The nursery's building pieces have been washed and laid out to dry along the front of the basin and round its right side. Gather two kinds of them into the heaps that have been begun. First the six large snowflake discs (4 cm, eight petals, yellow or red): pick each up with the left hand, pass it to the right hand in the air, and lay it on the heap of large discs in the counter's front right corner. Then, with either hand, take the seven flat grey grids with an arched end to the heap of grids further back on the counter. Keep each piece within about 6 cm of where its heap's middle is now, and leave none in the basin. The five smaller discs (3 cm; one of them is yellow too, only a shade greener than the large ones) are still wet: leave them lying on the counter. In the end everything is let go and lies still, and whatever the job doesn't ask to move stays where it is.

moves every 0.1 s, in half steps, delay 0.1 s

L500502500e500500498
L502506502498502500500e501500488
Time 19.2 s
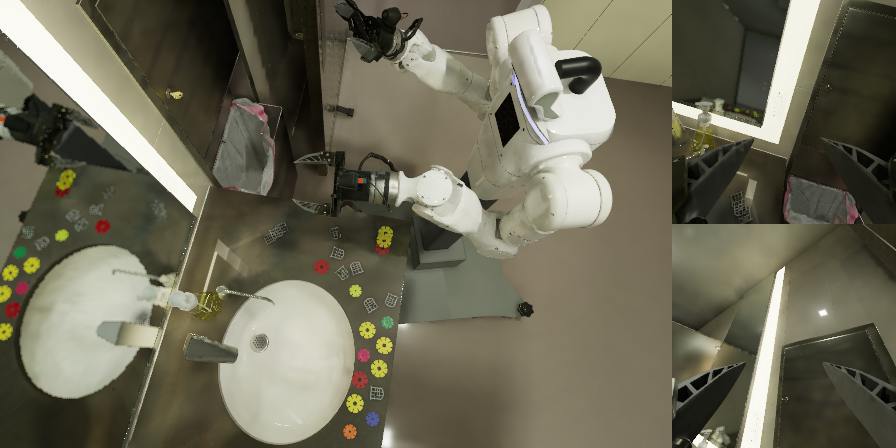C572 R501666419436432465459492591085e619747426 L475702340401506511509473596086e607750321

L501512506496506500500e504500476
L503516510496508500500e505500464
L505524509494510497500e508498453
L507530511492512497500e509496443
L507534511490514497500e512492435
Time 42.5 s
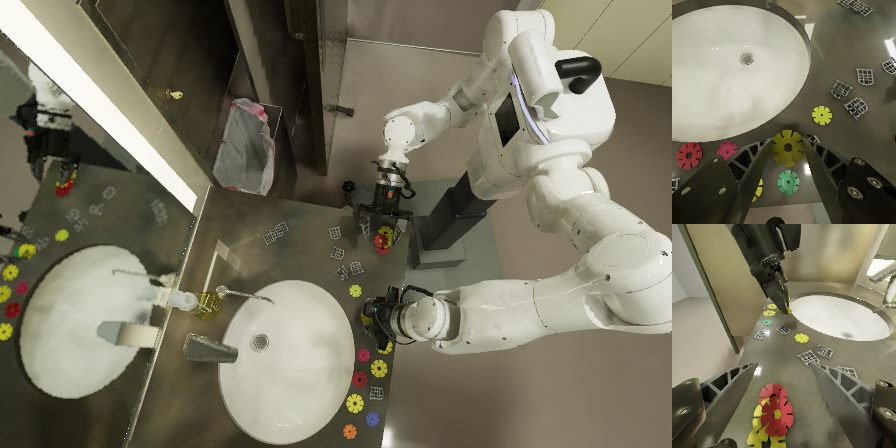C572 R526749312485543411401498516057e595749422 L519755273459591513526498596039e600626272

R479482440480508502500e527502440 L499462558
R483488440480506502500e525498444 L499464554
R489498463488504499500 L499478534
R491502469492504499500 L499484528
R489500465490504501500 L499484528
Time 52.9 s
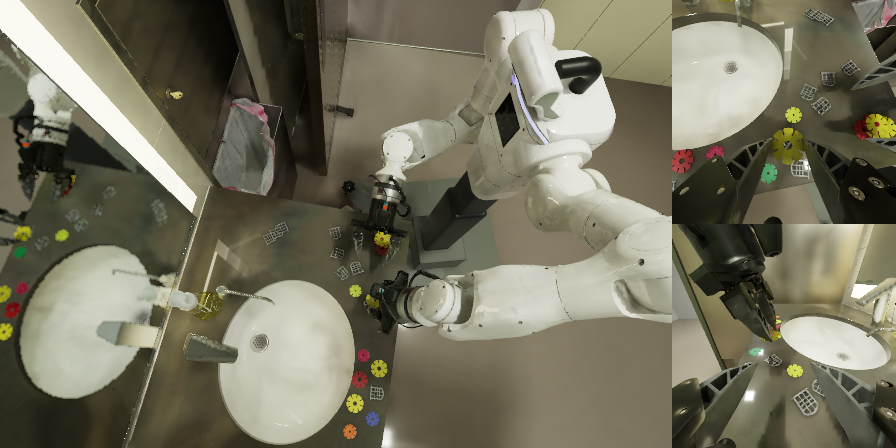C572 R521745300478529407403499523058e599749410 L521747282461591516534498594041e606623274

R499504488e496500504 L497494516e501496506
R495502486494502499500 L494494518500496500500
R492504479494504501500 L492492527500494500500
R497506486e498500502 L496494522e499494508
R497504488496502500500 L499496516498498500500
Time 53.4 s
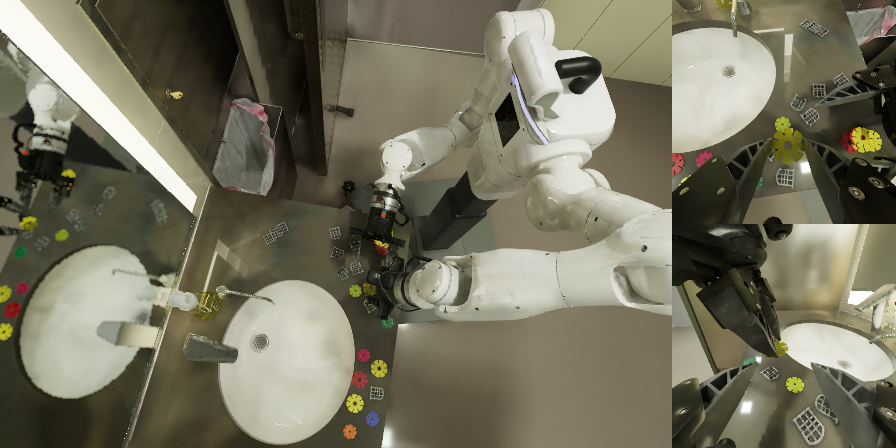C572 R520745296476525406403500525058e600749407 L520746287461591516532497595041e606622276

R493504485496502502500 L497496516
R497502488 L499498514
R500502496e491502509 L500500504e500500500
R499502494498500500500 L499498508500496500500
R497506492498500500500 L497498512
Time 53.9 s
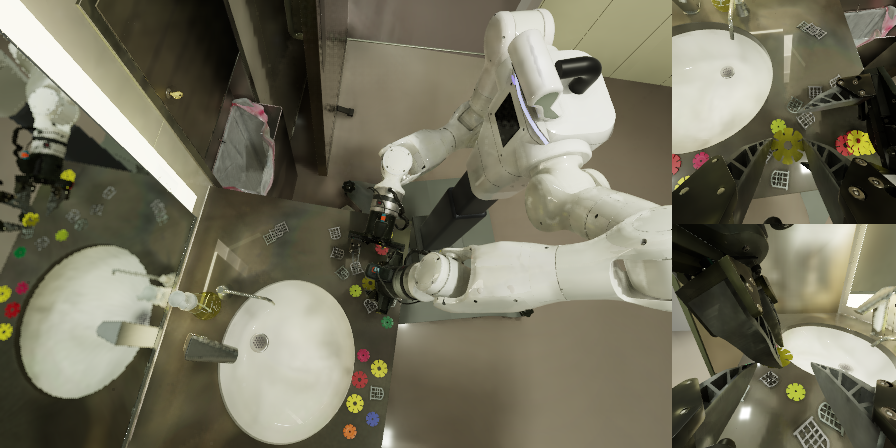C572 R519745294475522406403500526058e599749408 L519745290460591514529498596041e606621277

R497504490496502502500 L497498514500498500500
R499500494e495500506 L497500506e498498504
R501504492498500500500 L499500508
R497504492498500500500 L497500510500498500500
R497504490496502500500 L497498512500496500500
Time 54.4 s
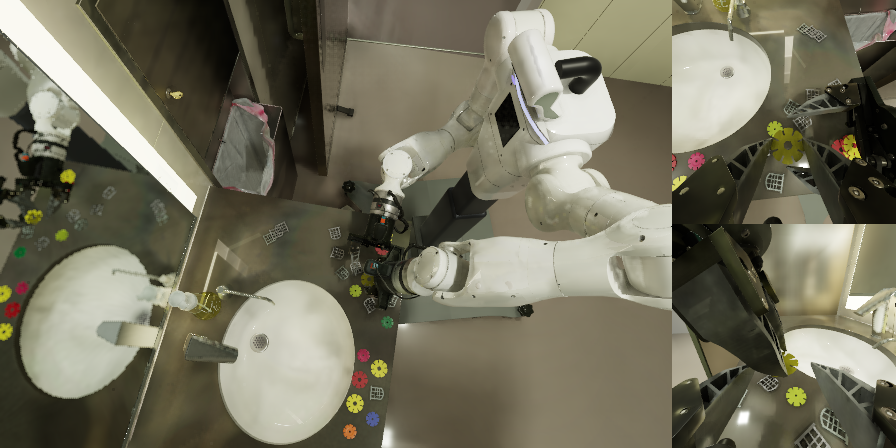C572 R518745292474519405404500527058e599749408 L519745292460591514528498596041e605621277

R499502494 L499500508
R500504498498500500475 L500500504
R500500498500500500475
R500502498500500500486
R496502500500502500495
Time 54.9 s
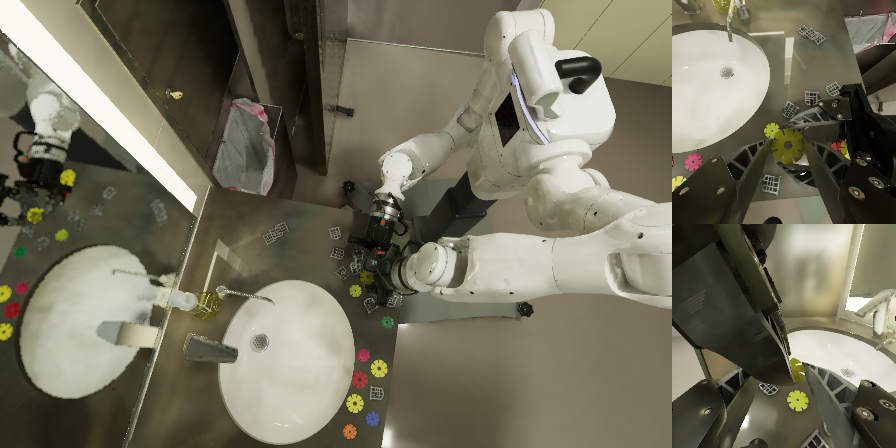C572 R518745291474518405404500527039e599749407 L518745293460591513527498596041e605621278

R496502500500502500495
R498502502500500500495
R498502502500500500505
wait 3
L502500502500500500514
L502500500500500500511
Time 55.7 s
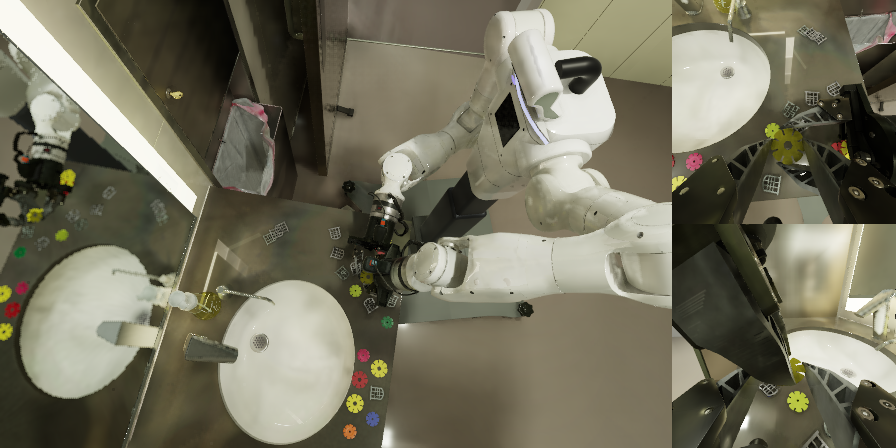C572 R518745290473517405404500527039e599749407 L518745293460591513526498596043e605620278

L500494500500500500505
R504498498 L498488498
R507500511506496499500 L496484498
R512500523512494499500 L496482498
R515498539516494499500 L497488484
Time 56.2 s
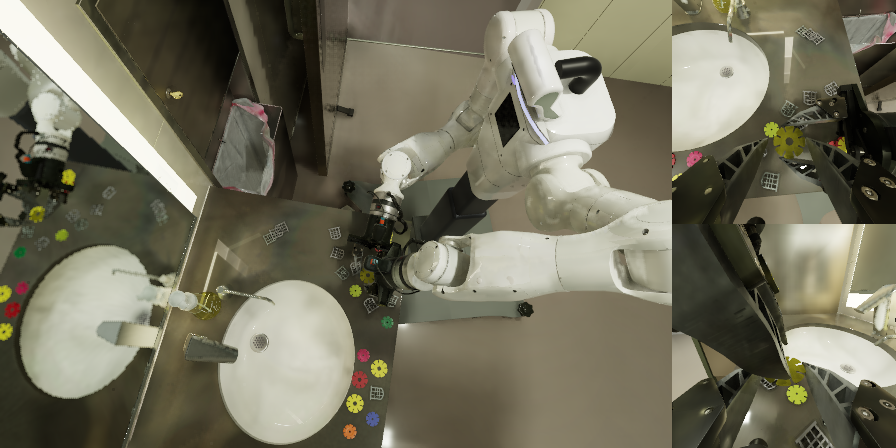C572 R518747293475521406403501526039e598749409 L519743294460591513527497596051e606620278

R520500550516494497500 L501494470
R523506556516492499500 L504502454
R522510562516492499500 L503504444
R524518562516492497500 L504508436
R525520560516492497500 L504510432
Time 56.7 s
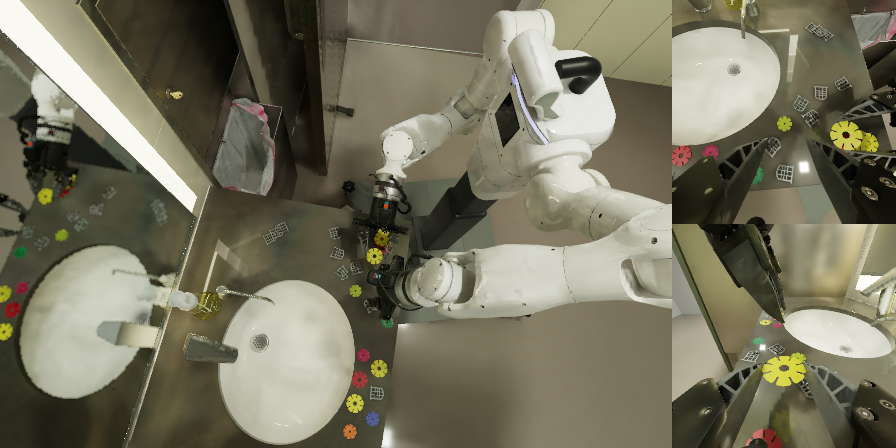C572 R525750308482538409402499519039e596749421 L521743283461591513527498596051e608621277

R525528556516492497500 L504512432
R525532552516494497500 L504514432
R522538542518494498500 L506516432
R519538534516492497500 L506518432
R513532517514492497500 L506518432
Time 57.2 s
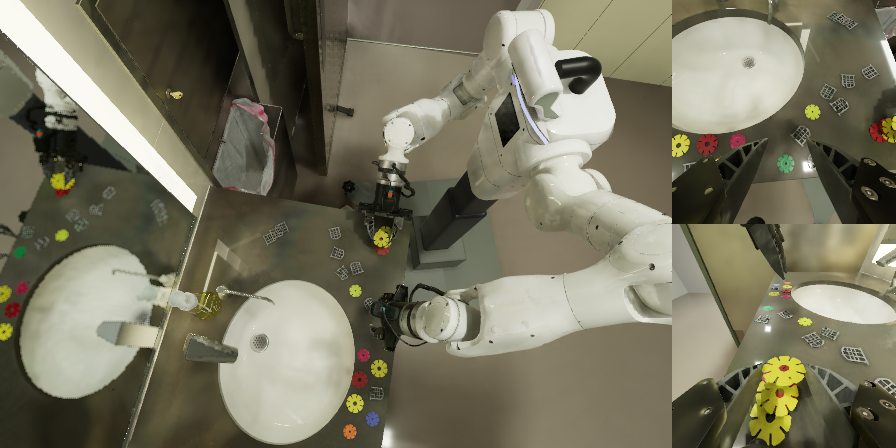C572 R530759320488551415401499513039e594748431 L522747268460591513527497596051e608624273

R507528509514494497500 L506518432
R506516501508496499514 L506516432
R504504500502498500514 L506516430
R504500498500498500511 L508516430
R502498498 L508518432
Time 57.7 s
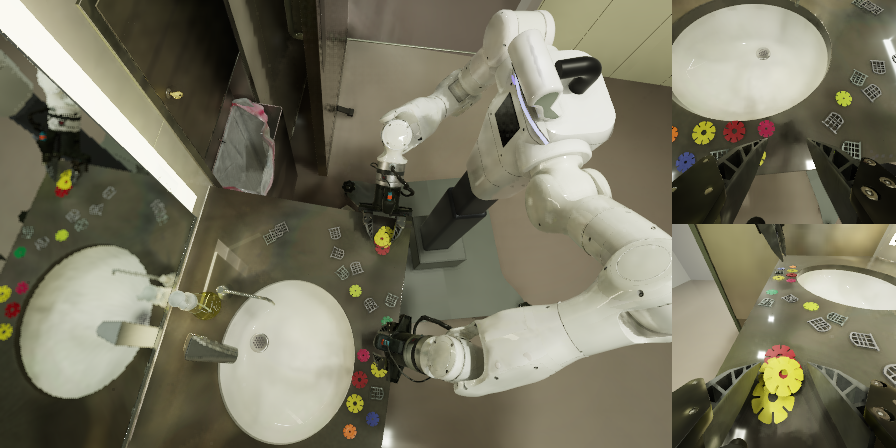C572 R531763322491557419401499510053e591747433 L525752250460591514527497596051e607630267

R502498498e505504488 L504510458
R504490500e505504486 L503518466
R504480500 L501526468
R502476500 L505528468
R502484498 L502514480
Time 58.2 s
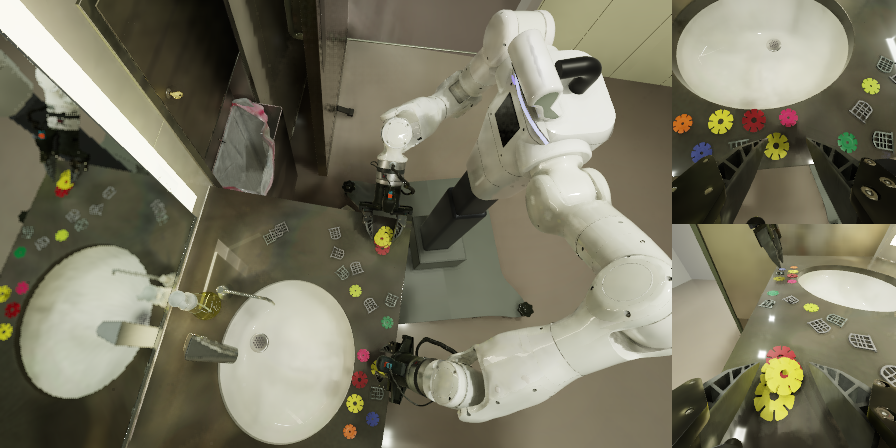C572 R531761322492558419400500510054e591748432 L526757241460591513526498596051e605635263

R502488500 L501514488
R504488502 L499518492
R502486504 L499520492
R502490502e505504488 L497514492
R502490502e507504485 L499512494
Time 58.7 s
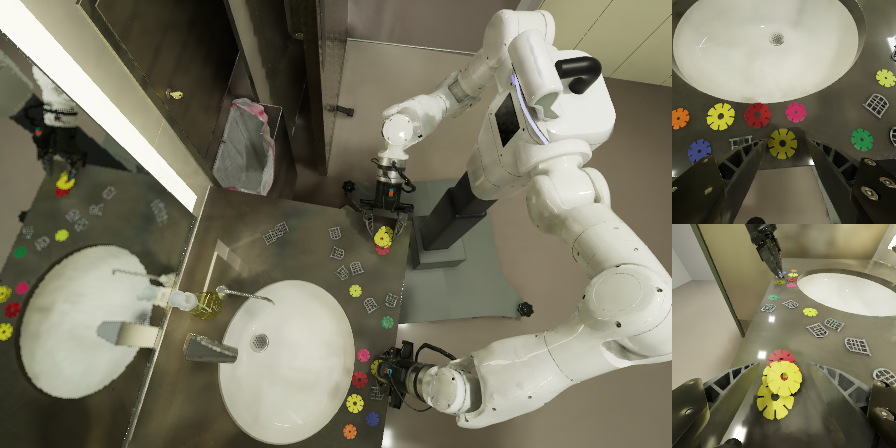C572 R531759323492558419400499510054e590747432 L526761239460591513526497596051e604638261

R504490498 L499510494
R502490500 L499510494
R504490500 L497510494
R504492500 L496508496
R502494500 L498504496
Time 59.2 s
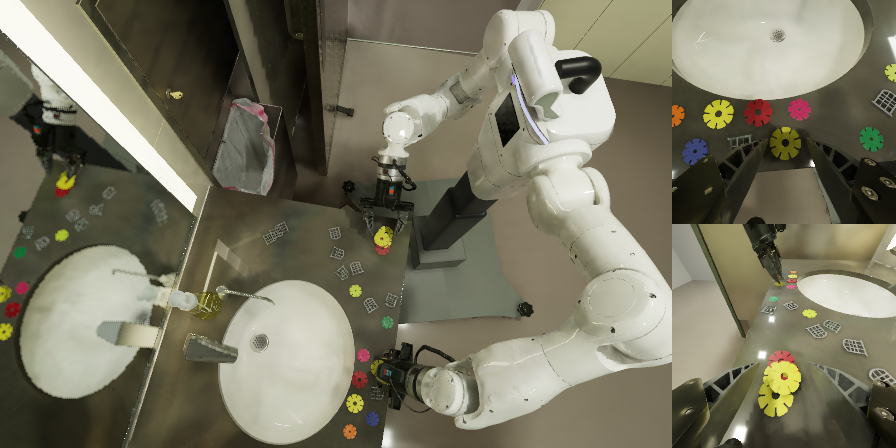C572 R531757323492557419400499510054e591748431 L526764238460591513526497596051e603640260

L498500496
L498500498
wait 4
L498504498
L496508496498502502500
L496510496
L498510498
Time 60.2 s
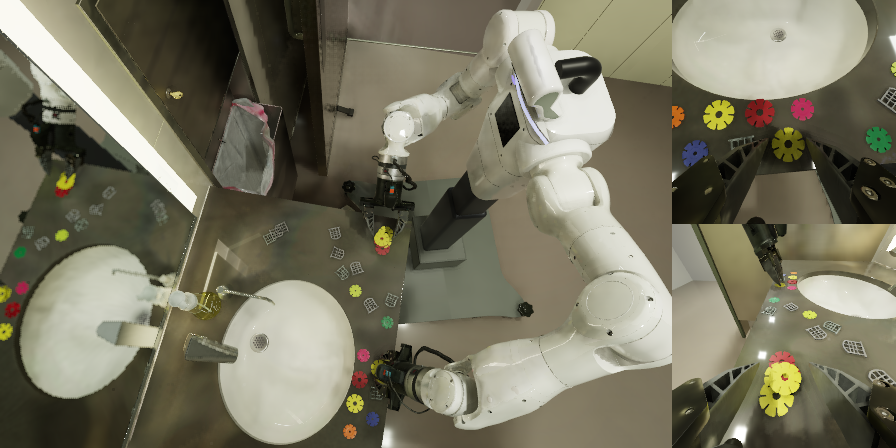C572 R531757323492557419400499509054e591748431 L526765238460591513527499596051e603641259

L498506500
L498504500
L498504500
L498504500
L498504500
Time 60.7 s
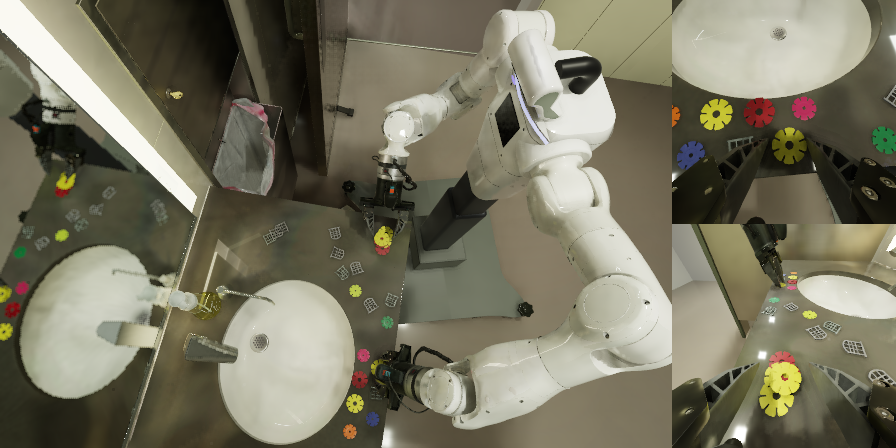C572 R531757323492557419400499509054e591748431 L526767237459590513527499596051e603642259

L500504500
L500500500
hold
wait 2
L500502500500500500485
L500502500500500500485
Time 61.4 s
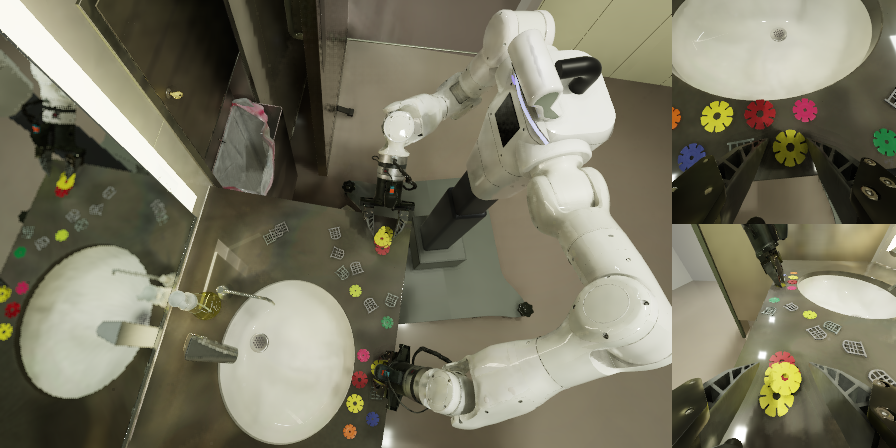C572 R531757323492557418400500509054e591748431 L525767237459590513527499596044e602642258

L500502500500500500492
hold
L502498500
L502492500
L500472500500500500507
L498454502
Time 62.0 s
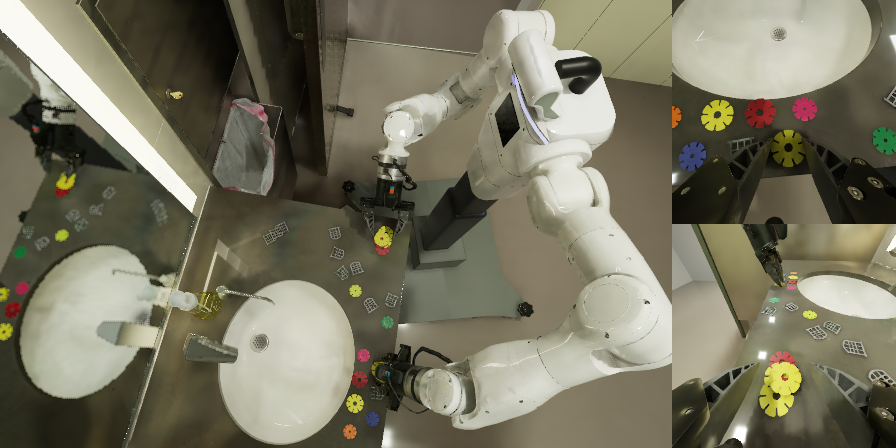C572 R531757323492557418400500509054e591748431 L526765237460591513527499596040e603641259

L496468500
L500492500
hold
hold
hold
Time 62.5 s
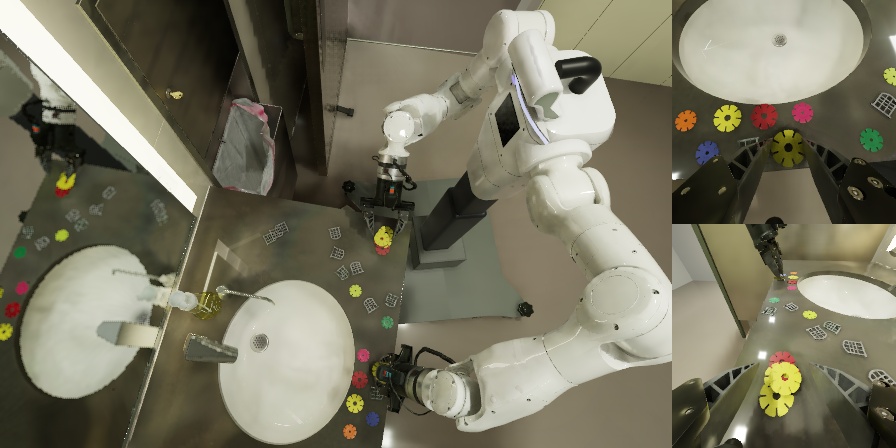C572 R531757323492557418400500509054e591748430 L525761237459591512527499596040e604638261

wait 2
R497494492496502500505 L496492520
R493488483492504501505 L495488536
R490482475488506503500 L493486554
R488482473488506501500 L492486564
R487480467486506501500 L492482572
R483478462486506503500e520506454 L494480570
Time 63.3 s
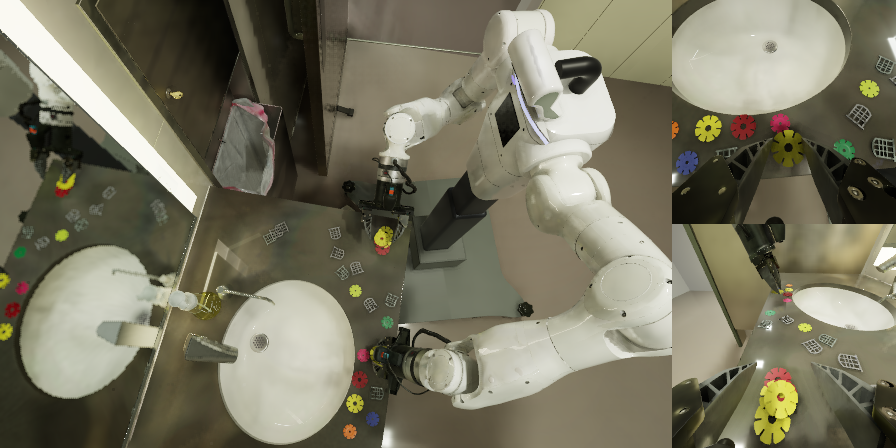C572 R529752318488550414401499513058e594749426 L524758248459590512527499596040e605633264

R485480461486504501500e521504450 L494478570
R483482460486506501500 L494478568
R484486458486506501500 L492476570
R486488457486506503500 L492474568
R486490455486506503500 L492474568
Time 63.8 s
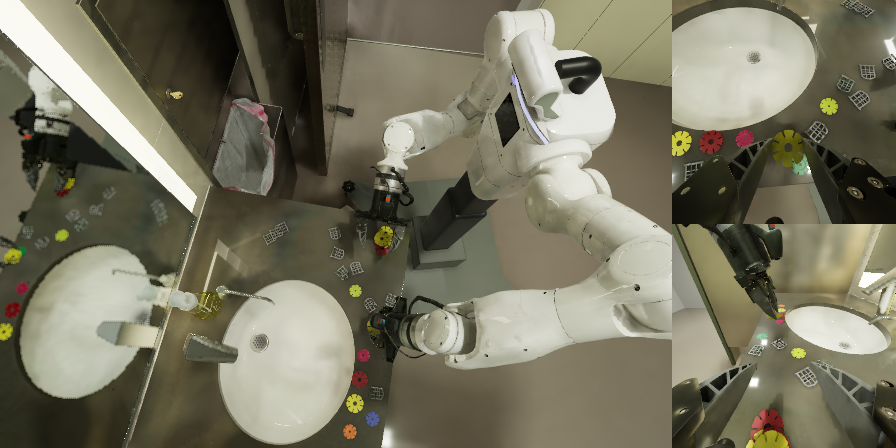C572 R524746307481537409402498519058e598749414 L522751267459590513527499596040e607627270

R488492453486506501500 L494474568
R488496453486504501500 L494476568
R495500471492502499500e499498490 L496486540e501490512
R494504475494502499500 L497490536
R494502479 L498492526
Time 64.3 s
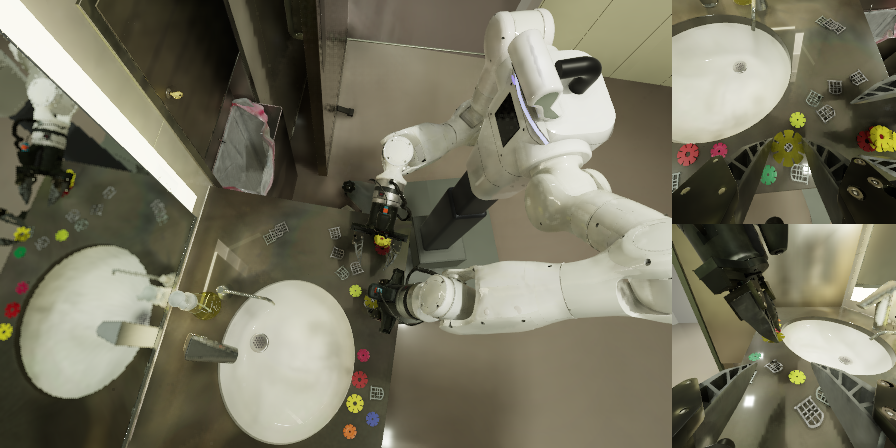C572 R521745299478528407403499523058e600749409 L520747280459590513527499596040e608624273

R501502486e498500500 L499494516e499496506
R497498486496502502500 L498494520
R497502488e497500506 L498496518e498496504
R499504484494502499500 L498496524500500498500
R497504484 L498496524
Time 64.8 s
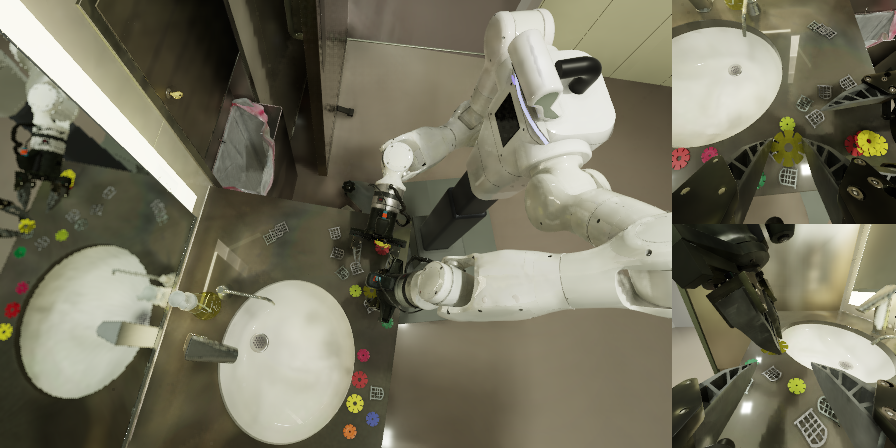C572 R520744295476524406403499524058e599749408 L520745285459590513527498596040e608622275

R499504488e496500504 L498498518e498498504
R499500488496502500500 L501498514
R499504494 L501498510
R503506490498500500500 L501500512
R499500488496500502500 L499500512
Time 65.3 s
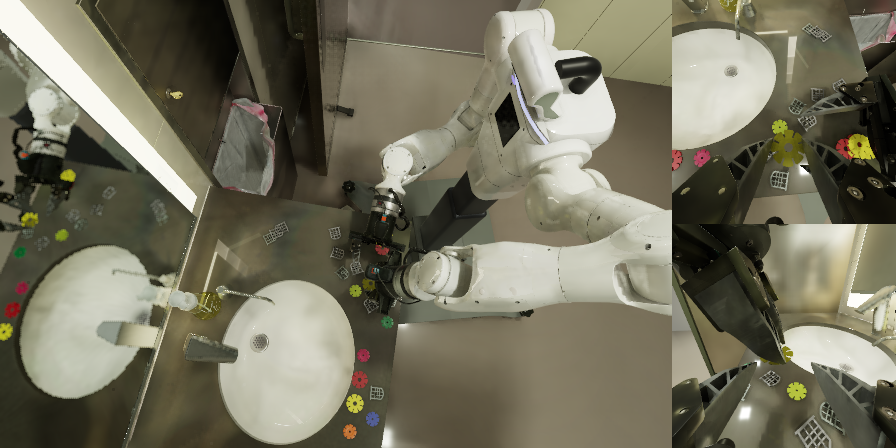C572 R519745293475522406403500526058e599749408 L519745289459590513527498596040e607622276

R501500490e495500506 L499500508e498498502
R501502492 L501500506
R499504492498502500500 L501500508
R499504492 L501500512
R501502490496502500500 L499502512
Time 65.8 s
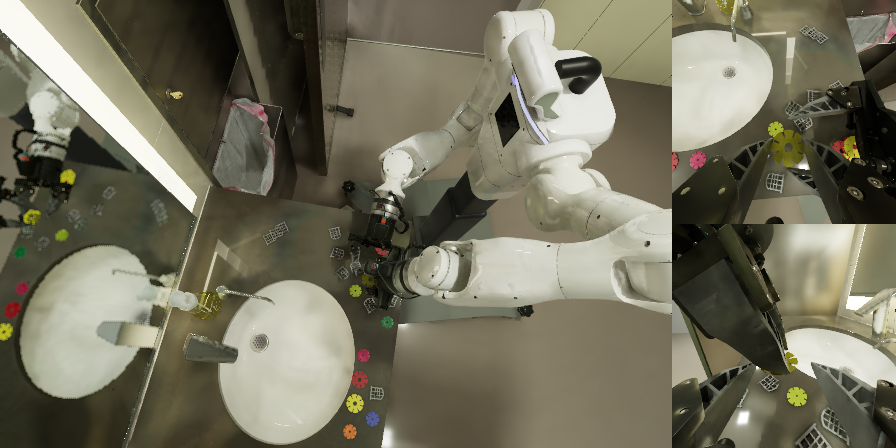C572 R519745292474519405404500527058e599749408 L519744292459590513527498596040e607622276

R501500490 L499502510
R503502492498500500475 L502500504
R500502496498500500475
R500502496500500500486
R498502498500500500495
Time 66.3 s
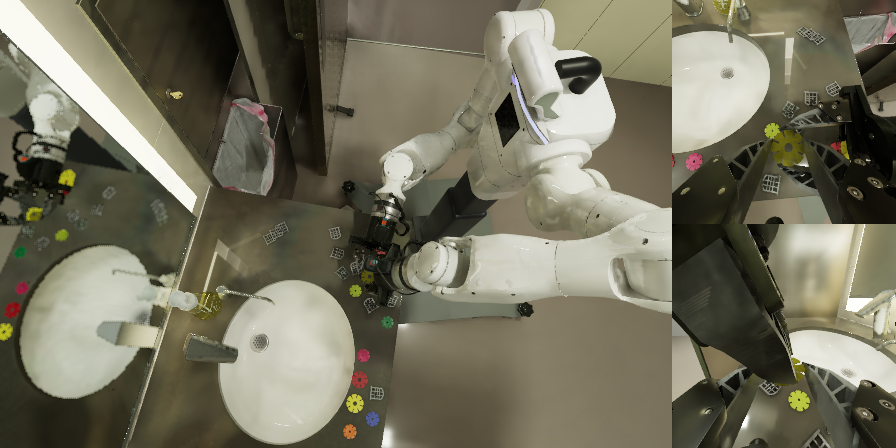C572 R519745290474517405404500527038e599749407 L519744294459590513527498596040e606622276

R498502498500500500495
R500502500500500500495
R500502500500500500505
hold
L502502502502500500514
L502502502502500500511
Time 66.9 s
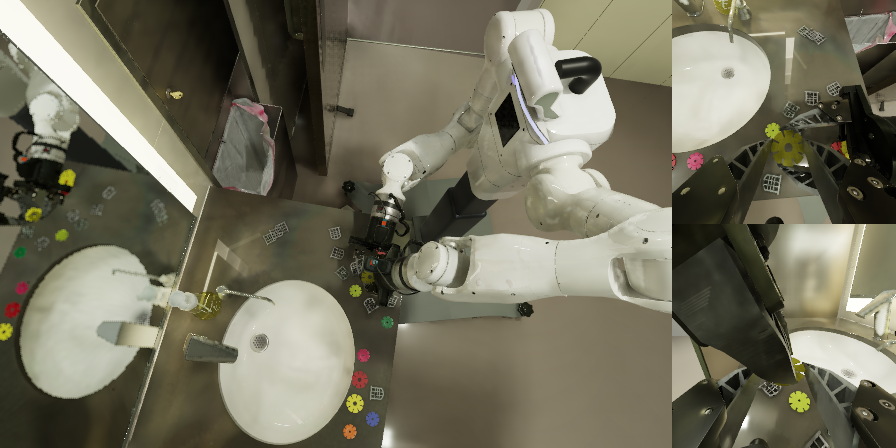C572 R519745290474517405404500527038e599749407 L519744293460591513527498596044e606621277

L498496500500500500506
L496488500
R505500512506498499500 L496482500
R508500527512496497500 L496482500
R512498541514494499500 L495490486500502502500
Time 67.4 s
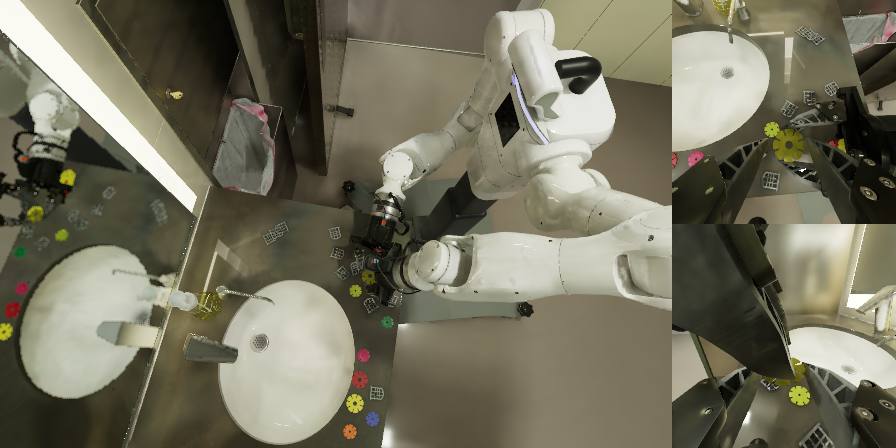C572 R520747293475522406403501525038e599749410 L519742294460591513527498596050e608621277

R515500552516492499500 L493496471500506502500
R521508560516492497500 L492502453502506502500
R522508562516494499500 L491504443502506502500
R524516562518492500500 L490508435500506500500
R527520561518492498500 L490512433500508500500
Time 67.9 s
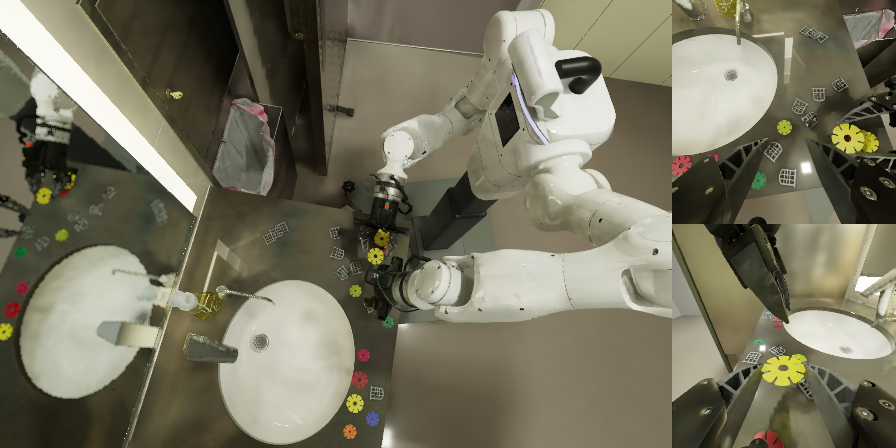C572 R525749306481536409402500520038e596749420 L519743285461591516533498594050e608623274

R523528558518492498500 L490516431500508502500
R525532552516492497500 L490518431500506502500
R520536544516494497500 L492518431500506500500
R517538534516494497500 L492518431500508500500
R512534519516492497500 L490518431500508502500
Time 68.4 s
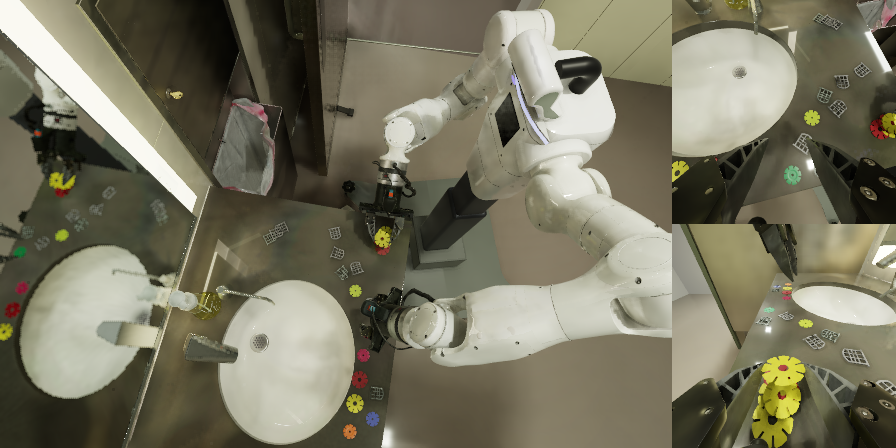C572 R530759320489552415401500513038e594748431 L517747267462591520542497591050e604629268

R507528509514492497500 L490520431500508502500
R504516502508496499514 L492520431498508500500
R502506500504498500514 L492518429498508500500
R504500498500498500511 L490512431500508502500
R502498500e507502491 L492512429500508502500
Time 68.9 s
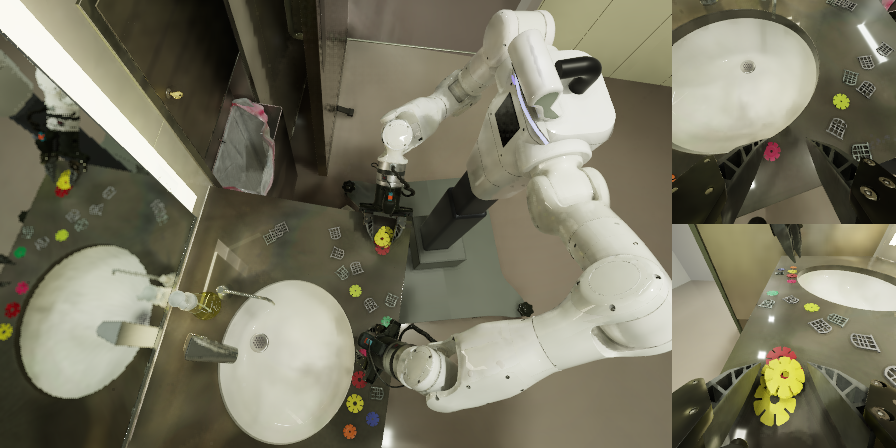C572 R531763321491557419401500510052e590747433 L515752252464590523549497587050e599636263

R504488502500498500505e503502490 L490510429498508500500
R504476502 L490510429498508500500
R502478500 L492506455
R502480502 L497516464
R503480506 L495524469500504502500
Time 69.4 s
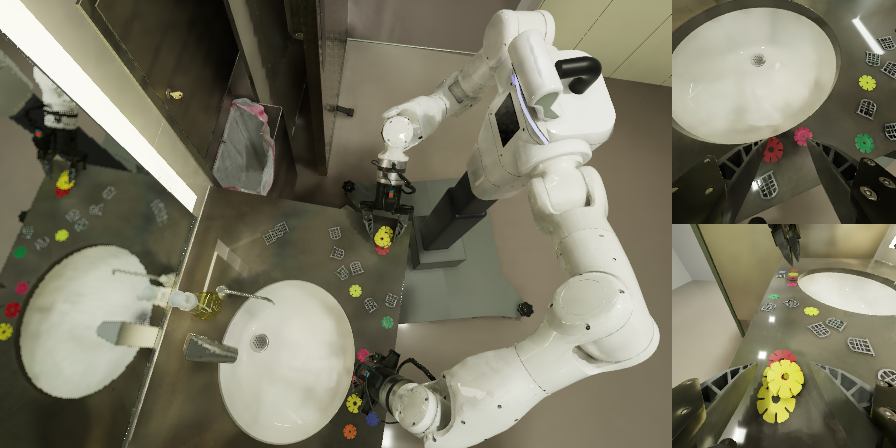C572 R532759322492558419400500510057e590747432 L513754238465590525554498584050e594644259

R501480508 L499528466500506500500
R502488504e505502490 L498514478
R502494500e509504487 L497514486
R504496498 L499518492
R502496498 L501522492500502500500
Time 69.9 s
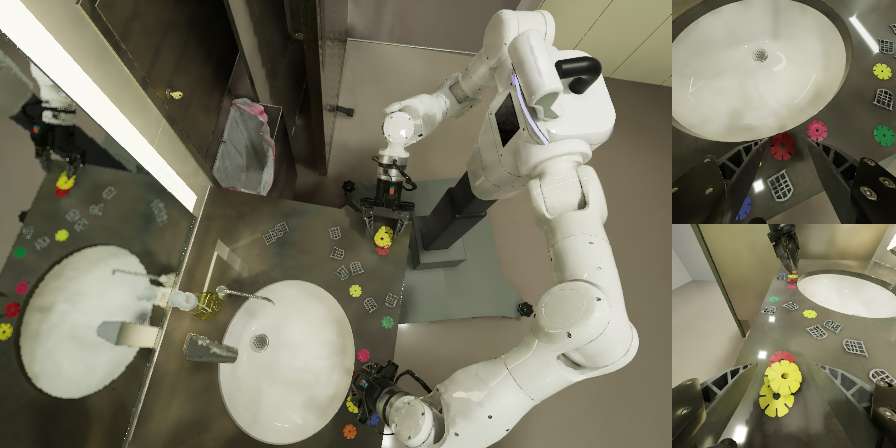C572 R531757323492558419400500510057e590748431 L513760233466591526556497583050e591650257

R502496498 L499516492
R502498498 L501514494500502502500
L501512494
L501512492500502500500
Re509504487 L499512494
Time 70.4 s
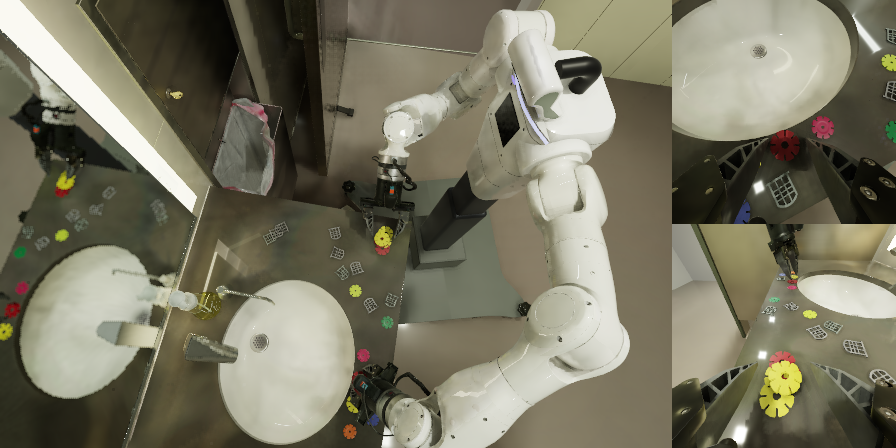C572 R531757323492558419400500509057e590748431 L513763232466590526557497582050e590653256

Re509504487 L501510494
L500506496
hold
hold
hold
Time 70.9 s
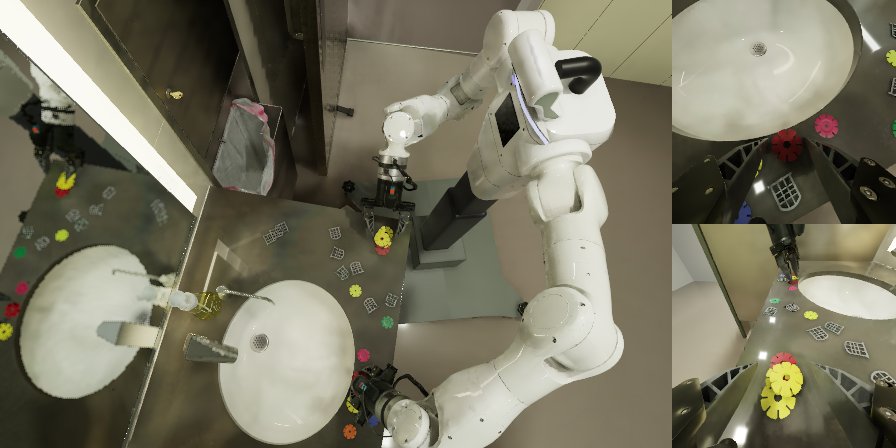C572 R532757323492557418400500509057e591748430 L513764232467590527558497582050e589654256

hold
hold
hold
L500506498
L500512498498502500500
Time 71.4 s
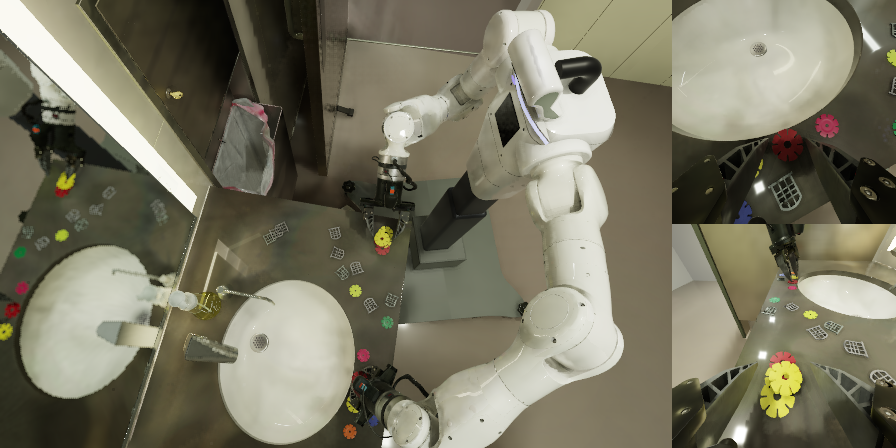C572 R532757323492557419400500509057e591748429 L513765231466590527558498582050e589654256

L500510498
L500504500
L498502500
L500504500
L500504500
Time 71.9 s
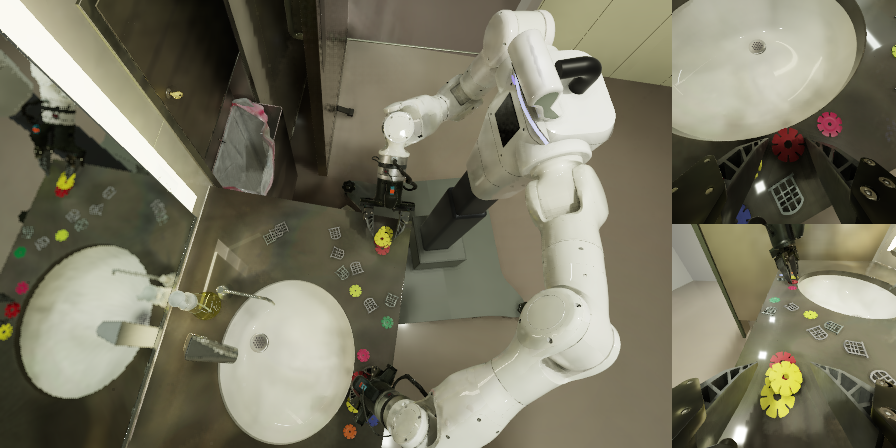C572 R532757323492557418400500509057e591748429 L513767231467591526558498581050e588655256

L500504500
L500504500
L500506498
L500500500
L500500500
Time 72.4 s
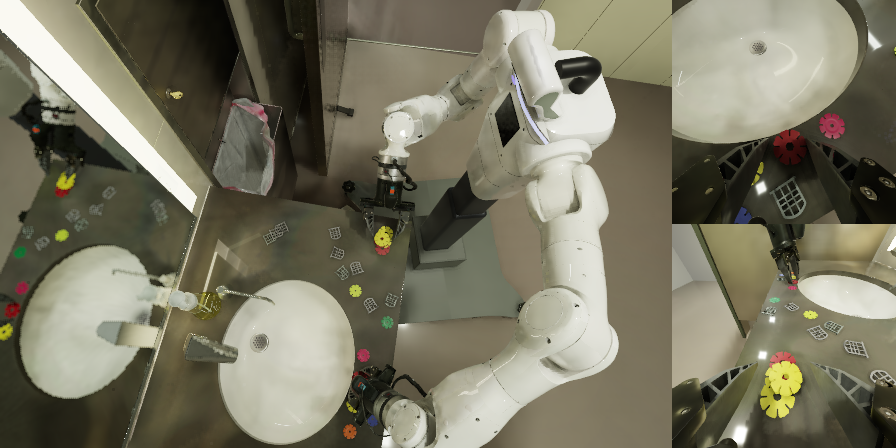C572 R532757323492557418400500509057e591748429 L512767231466590526559499581050e588655256

hold
hold
L502502500500500500484
L502502500500500500484
L500502500500500500490
hold
